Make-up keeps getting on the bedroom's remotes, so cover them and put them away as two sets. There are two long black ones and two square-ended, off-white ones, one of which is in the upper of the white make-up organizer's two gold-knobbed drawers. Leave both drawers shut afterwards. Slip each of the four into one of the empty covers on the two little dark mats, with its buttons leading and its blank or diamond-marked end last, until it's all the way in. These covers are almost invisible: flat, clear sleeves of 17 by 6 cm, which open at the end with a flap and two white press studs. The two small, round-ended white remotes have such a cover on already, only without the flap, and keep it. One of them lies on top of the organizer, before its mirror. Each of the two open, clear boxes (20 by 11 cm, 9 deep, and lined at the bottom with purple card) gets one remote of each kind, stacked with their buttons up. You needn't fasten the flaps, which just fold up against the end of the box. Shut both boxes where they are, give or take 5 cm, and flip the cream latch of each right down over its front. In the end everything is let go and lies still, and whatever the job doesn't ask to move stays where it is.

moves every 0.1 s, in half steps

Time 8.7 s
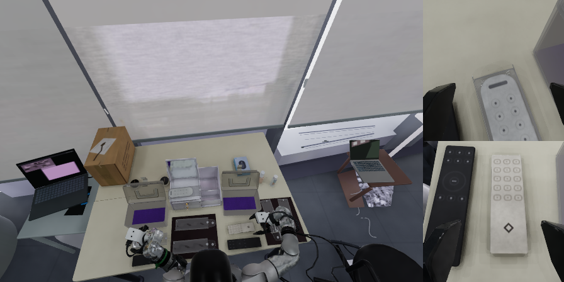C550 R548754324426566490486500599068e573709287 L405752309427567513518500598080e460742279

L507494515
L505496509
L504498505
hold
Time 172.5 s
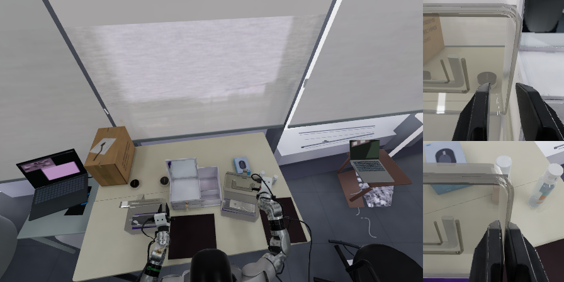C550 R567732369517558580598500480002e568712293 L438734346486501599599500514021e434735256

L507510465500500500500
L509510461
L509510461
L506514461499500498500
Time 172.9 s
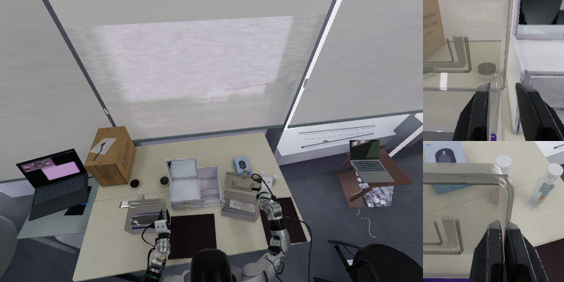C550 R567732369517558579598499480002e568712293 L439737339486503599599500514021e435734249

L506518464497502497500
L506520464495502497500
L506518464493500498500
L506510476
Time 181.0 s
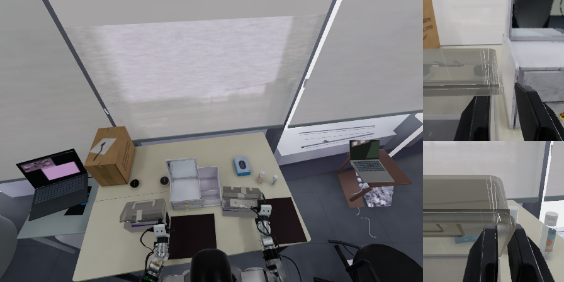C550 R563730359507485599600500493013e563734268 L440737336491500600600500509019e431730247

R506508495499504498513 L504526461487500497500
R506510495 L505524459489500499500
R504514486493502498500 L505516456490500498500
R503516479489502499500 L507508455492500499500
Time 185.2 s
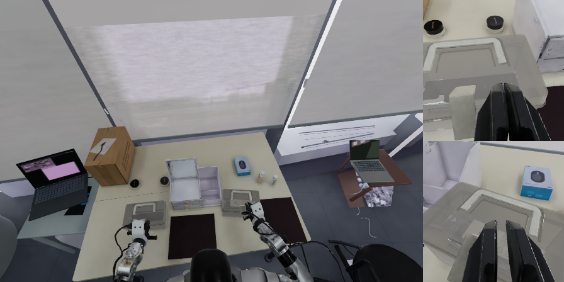C550 R541727344466532588593497537008e579711264 L424728323501548588600500499001e422697239

R485498507482478497500 L446474472484496500500
R484494506485476497500 L446478467486496499500
R488488507489478496500 L449480470490494501500
R490492501486476496500 L467482488
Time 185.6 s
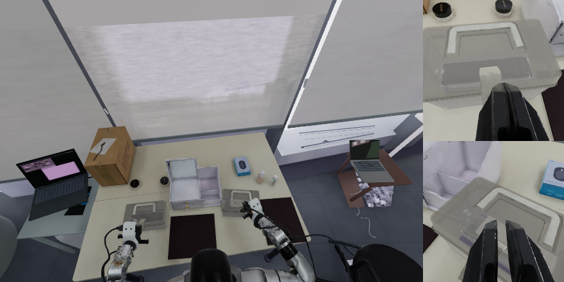C550 R537726344454541579586499551008e580706269 L418727318501557582600499499000e423695237

R490488491484470493500 L482484500503496503504
R495484481485470492495 L486486502
R501488476489476493495 L486486502
R503486479495482497500 L487488503
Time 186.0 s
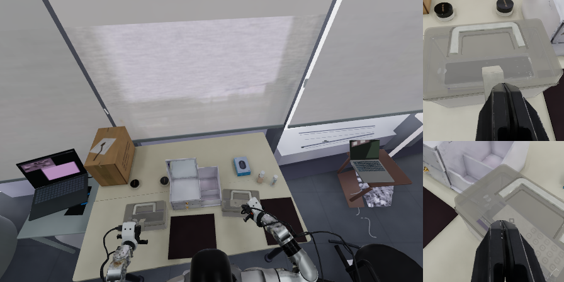C550 R535726339443550565575501566000e580700270 L417727318501557582600500499000e423695237

R504482486499486496500 L487488503
R506482495500492497500 L488490502
R509486498502492496500 L494494502
R510490497499488496500 L497496500
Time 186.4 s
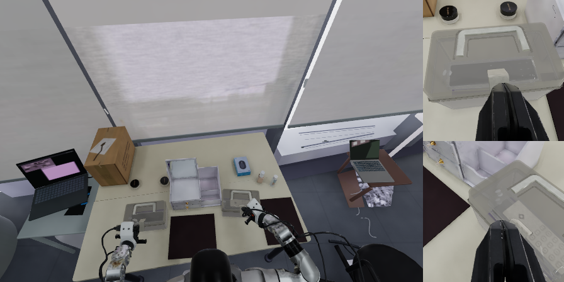C550 R535726336438553558569502572000e580697269 L416726318500556583600500500000e423695237

R513494494499486493500 L500498500
R513494494501484494500
R510494499502490496500
R511488507
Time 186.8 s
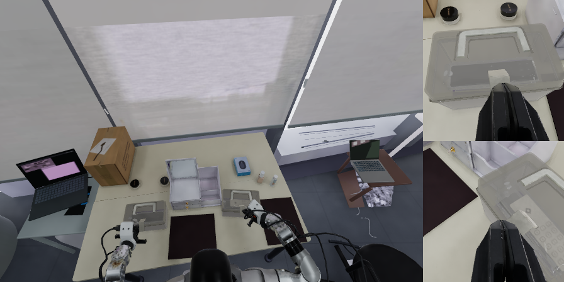C550 R535726334435556551562501579000e580696269 L415725318499556583600500500000e423695237

R508490509
R507488512
R507488512
R507488512
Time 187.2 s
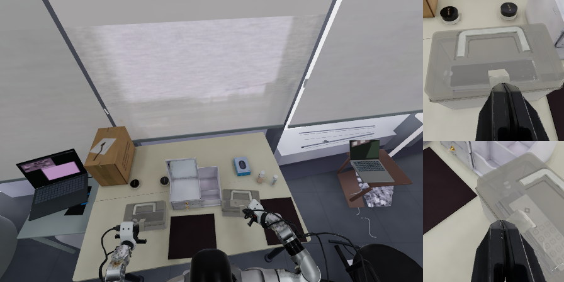C550 R536726334435556551562501578000e580696269 L415725318499556583600500500000e423695237

R506490508
R502492506
R501494504
hold
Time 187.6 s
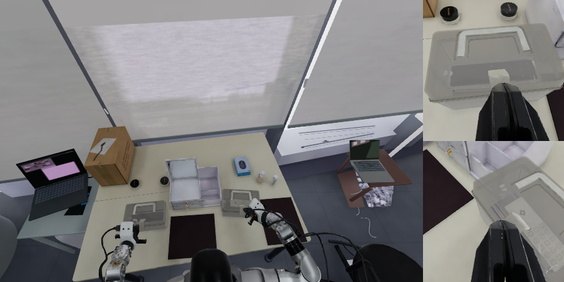C550 R536725335435555552563499578000e580696269 L415725318499556583600500500000e423695237

hold
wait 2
R500504513497500497500 L499504514496500498500
R500506526495500494500 L496506527492500499500
R503528534487502487500 L496520539485500497500
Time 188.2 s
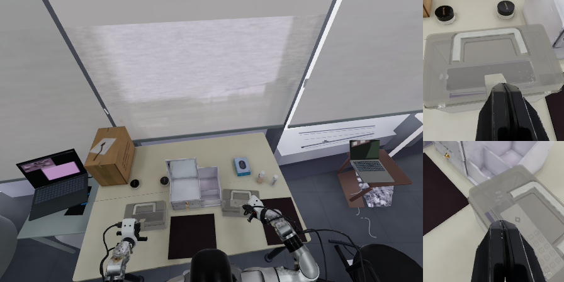C550 R535723339436556553562497579000e579696273 L416726321501559581600500498000e422694241

R505554535479504481500 L492532540479498499500
R505568519477504482500 L493540526480496498500
R510568502479504484500 L491538510486496499500
R508554491487502490500 L492534496493496498500
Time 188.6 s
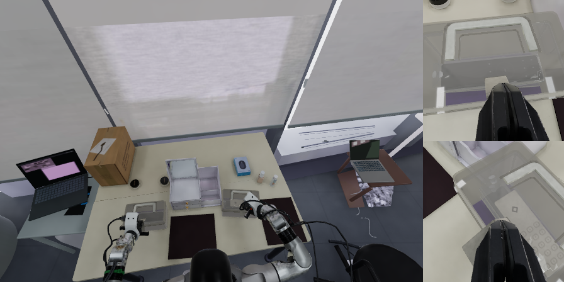C550 R536732342442566547563500578000e578699279 L416733325501567574600500499000e420691249

R501536492495500494500 L496528495494498499500
R499528490498500494500 L498526491
R495528488 L498526488
R494526489 L499526490
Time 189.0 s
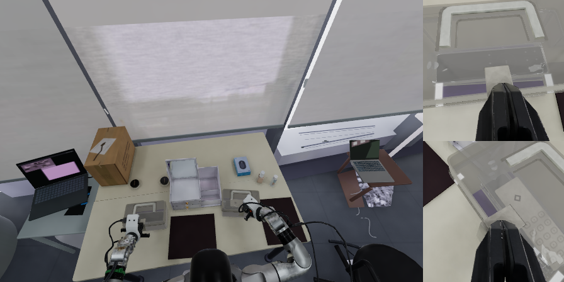C550 R537737341444569546564499577000e578700279 L416737323501569573600499500000e420691249

R495528491 L499526493498500501500
R495518494 L499518496
R496516493 L497512497
R498516491494498499500 L498512494
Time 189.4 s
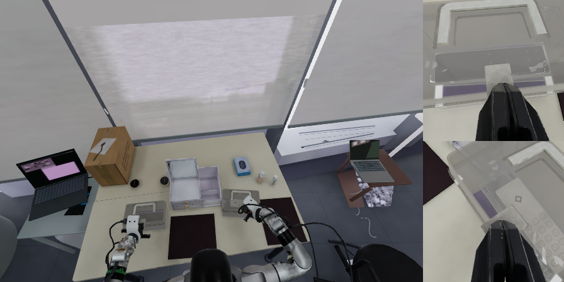C550 R536738341444567548563498578000e578701278 L416738324501567574600499500000e420691248

R498516491493498498500 L498512494
R498494486494500499510 L500490487496500501514
R498472478493500501510 L500466482496500501510
R495444457502500509540 L504440461507500502540
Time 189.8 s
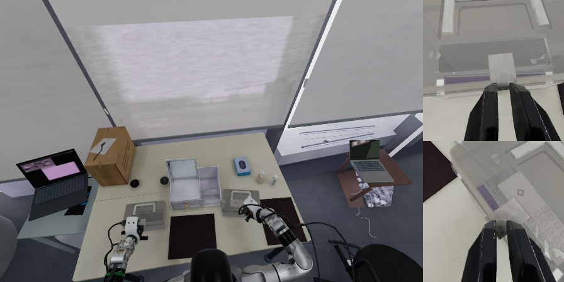C550 R537737338445570546564499577015e578699276 L415736320500570572600499501016e421692245

R488420445514498520536 L506414454524500501534
R478410445526496528540 L508420444533502502540
R461390462539492535540 L512428449537504503539
R470402492540492526528 L511454473525504505527
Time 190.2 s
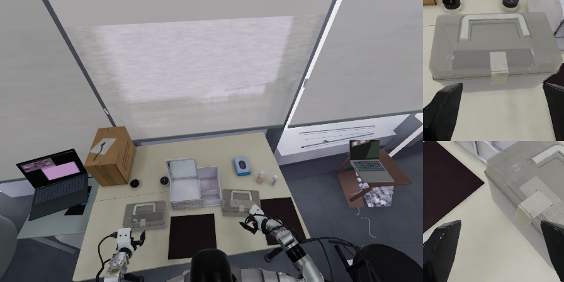C550 R536727328436557551565505576073e580694264 L415725310499556583600498503072e426697232

R487442500525494508511 L508474494514504504511
R495480504509496498500 L508488506505506503500
R498492501 L501492504
R498494501 L500494503
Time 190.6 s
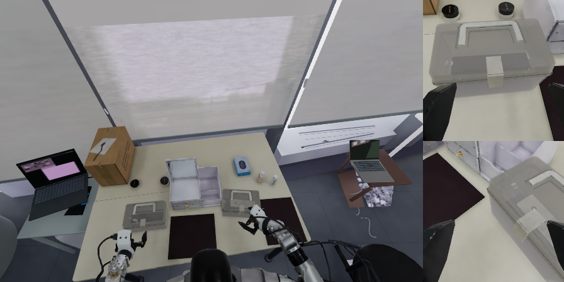C550 R535723328434553553563500577078e581696261 L416723310500554584600499501078e427698230

R498494501 L500494503
R497496500 L500494503
hold
hold
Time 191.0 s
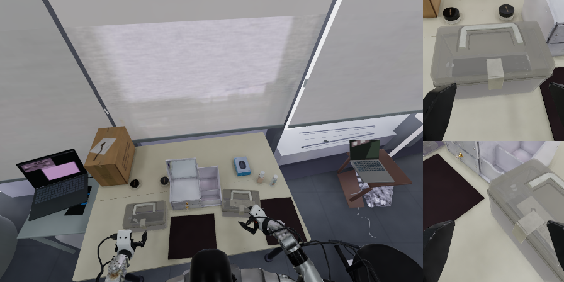C550 R535722328434553554563500578078e581696261 L416722310500553585600499501078e427698230

hold
hold
hold
hold
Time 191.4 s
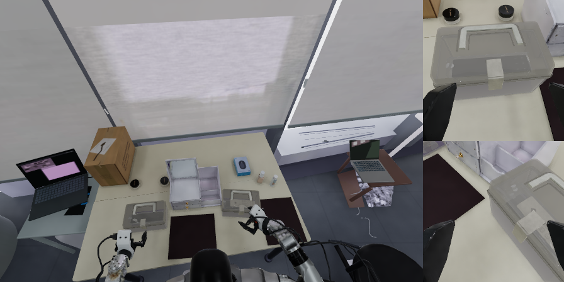C550 R535722328434553553563500578078e581696261 L416722311500553585600499501078e427698230

hold
hold
hold
hold
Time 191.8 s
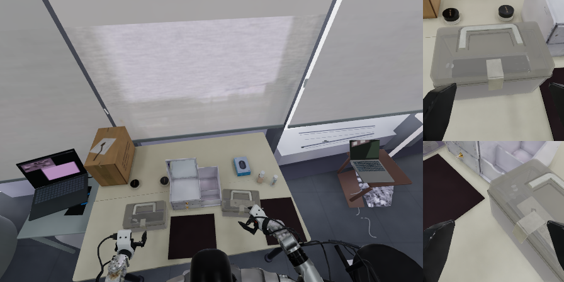C550 R535722328434553553563500578078e581696261 L416722311500553585600499500078e427698230

hold
hold
hold
hold
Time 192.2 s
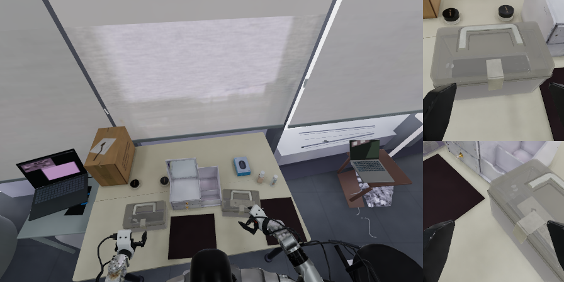C550 R535722328434553553563500578078e581696261 L416722311500553585600499500078e427698230

done
